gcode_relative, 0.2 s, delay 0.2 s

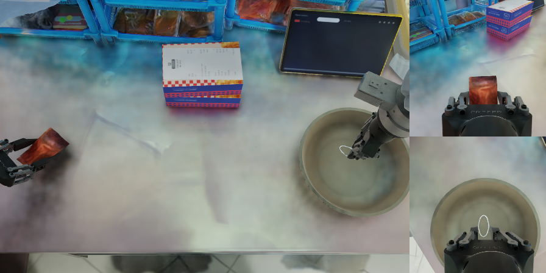R 413 -330 94, 1 5 -100, 87 -50 -2, 24. L 434 345 45, 57 -55 -61, -70 -71 -1, 56. Camera 157 -1 872, 35 -2 -94, -1 -100 2

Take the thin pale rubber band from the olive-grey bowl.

T1 G91 G1 X-1.5 Y5.4 Z2.5 A2.2 B-0.3 C0.5 S22.6
T2 G91 G1 X1.3 Y-16.6 Z0.4 A0.3 B-0.4 C2.2 S44.4
